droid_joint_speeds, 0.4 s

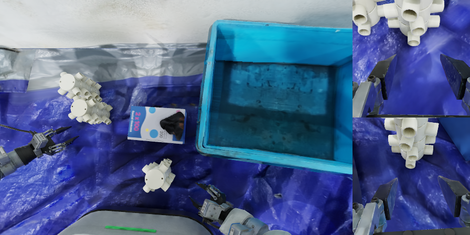R joints -111 59 37 101 -10 14 -51, 132 -193 128, 26 67 -70, 93 -36 0, 53. L joints 85 -46 -23 -76 -16 -8 38, 335 318 87, 51 -54 -67, -72 -69 0, 53. Camera 305 -199 791, 13 11 -99, 2 -99 -11

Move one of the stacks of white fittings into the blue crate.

[0.20, 0.10, -0.22, -0.20, -0.18, 0.00, 0.09, 0.48, 0.00, 0.00, 0.00, 0.00, 0.00, 0.00, 0.00, 0.48]
